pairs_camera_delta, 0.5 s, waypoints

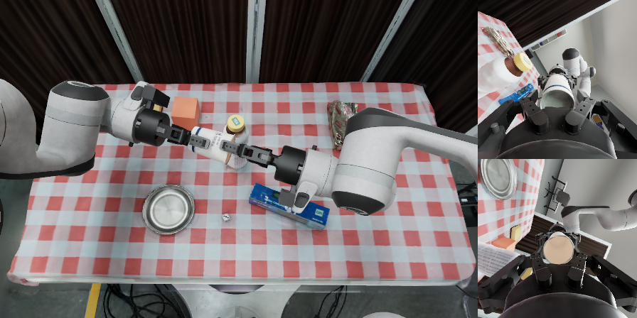R -20 -25 673, -95 -29 11, -11 -2 -99, 60. L -60 -29 677, 95 29 -11, -11 -2 -99, 85. Camera 858, 0 -42 -91

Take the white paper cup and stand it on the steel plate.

R: position x=+0 y=+19 z=+1 rotation rx=-2.0 ry=+9.0 rz=-7.4 grip=+1 | L: position x=-71 y=-38 z=+5 rotation rx=+0.1 ry=-1.3 rz=+0.2 grip=+1
